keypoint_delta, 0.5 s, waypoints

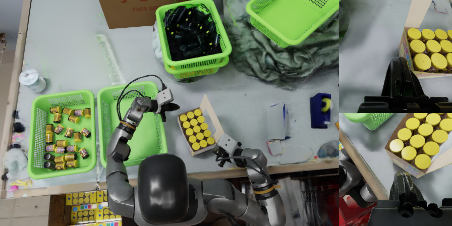R 161 886 186, -60 75 28, 55 12 83, 0. L 20 904 376, 84 52 16, 26 -12 -96, 0. Camera 1009, -1 93 36, 100 1 0

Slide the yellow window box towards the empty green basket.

R490520505505504503506504503 L511501501491516495491515495
